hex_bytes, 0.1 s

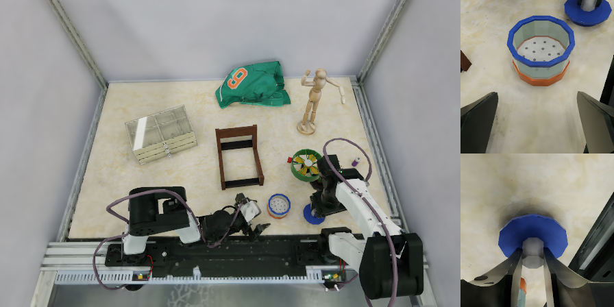R 264 918 296, 16 99 2, 22 -2 -98, 22. L 77 915 292, 87 19 46, 46 2 -89, 84. Camera 952, -3 87 50, 100 3 0

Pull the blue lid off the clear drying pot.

7FD80E8018008008007B980080080080B8087FA000
